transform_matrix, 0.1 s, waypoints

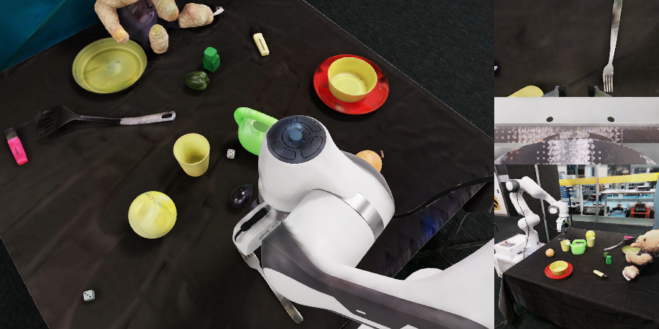R 367 49 121, -4 -4 -100, -1 100 -4, 31. Camera 244 245 761, 35 -30 -89, -64 -77 1
matrix: -0.999 -0.006 -0.035 0.367 -0.005 0.999 -0.036 0.049 0.036 -0.036 -0.999 0.121; gripper: 0.031

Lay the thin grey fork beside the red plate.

matrix: -1.000 0.021 -0.004 0.343 0.021 1.000 -0.021 0.083 0.003 -0.021 -1.000 0.104; gripper: 0.032
